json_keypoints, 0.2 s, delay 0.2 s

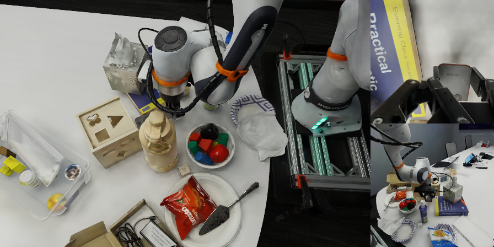R 465 30 66, 3 -6 -100, -45 89 -7, 46. Camera 398 478 848, 2 -45 -89, -100 -5 0
{"arm": {"points": [461.2, 37.1, 185.9, 479.9, 0.9, 68.4, 450.5, 59.3, 64.0]}}

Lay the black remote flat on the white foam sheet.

{"arm": {"points": [459.4, 36.2, 194.0, 468.2, 18.9, 74.9, 456.8, 41.2, 73.5]}}
